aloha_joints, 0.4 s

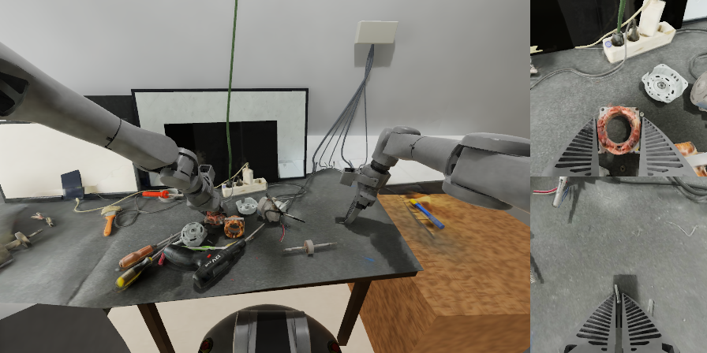R joints -9 -29 -81 -32 9 -19 75, 398 -294 19, 7 20 -98, 94 -34 0, 6. L joints -31 39 149 -102 -138 6 28, 393 209 51, 54 -6 -84, -10 -99 0, 71. Base. Camera -243 22 563, 87 0 -48, 1 -100 1
[-0.536, 0.688, 2.593, -1.773, -2.416, 0.097, 0.486, 0.59, -0.162, -0.512, -1.415, -0.552, 0.150, -0.329, 1.305, 0.05, 0.000, 0.000, 0.000]

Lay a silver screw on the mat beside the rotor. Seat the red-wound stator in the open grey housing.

[-0.550, 0.637, 2.550, -1.726, -2.461, 0.140, 0.497, 0.25, -0.156, -0.530, -1.413, -0.589, 0.148, -0.351, 1.313, 0.00, 0.000, 0.000, 0.000]
